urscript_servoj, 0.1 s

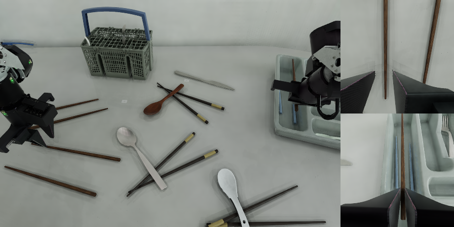R joints -2 108 67 -15 9 15, 452 -337 76, 52 -18 -84, -33 -94 -1, 6. L joints 6 115 76 -52 4 110, 359 313 35, -1 -8 -100, -98 22 -1, 25. Camera 28 -1 467, 70 0 -72, 0 -100 0
servoj([-0.0295, 1.8933, 1.1651, -0.2689, 0.1578, 0.2669]) # right
rq_move(237) # right
servoj([0.1096, 2.0039, 1.3209, -0.9094, 0.0779, 1.9112]) # left
rq_move(183) # left

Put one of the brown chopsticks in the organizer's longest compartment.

servoj([-0.0419, 1.9616, 1.1032, -0.1488, 0.1420, 0.2420]) # right
rq_move(255) # right
servoj([0.1092, 2.0499, 1.2875, -0.8424, 0.0770, 1.9118]) # left
rq_move(180) # left
